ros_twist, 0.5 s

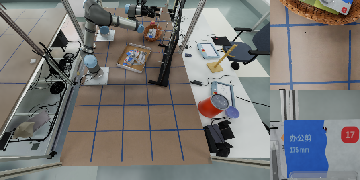R 663 -35 486, 97 -24 1, -24 -97 -1, 82. L 469 371 354, 0 0 -100, 0 -100 0, 87. Camera 433 -1113 997, -1 48 -87, 100 -1 -1

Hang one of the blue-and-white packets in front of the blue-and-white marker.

right_twist: {linear: {x: -0.002, y: 0.002, z: -0.001}, angular: {x: 0.00, y: 0.00, z: 0.00}}
right_gripper: {position: 0.041}
left_twist: {linear: {x: 0.000, y: 0.000, z: 0.000}, angular: {x: 0.00, y: 0.00, z: 0.00}}
left_gripper: {position: 0.087}
